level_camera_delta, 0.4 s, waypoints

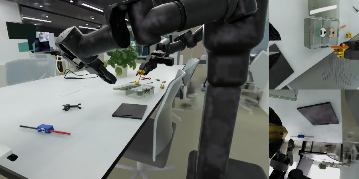R 41 135 855, -54 35 -76, -11 -93 -36, 24. L -112 166 731, 62 68 38, 65 -18 -74, 22. Camera 297, 0 28 96, 100 1 0

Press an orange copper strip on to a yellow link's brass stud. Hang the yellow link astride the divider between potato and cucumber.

R502499514486526480488 L500499501500500500501
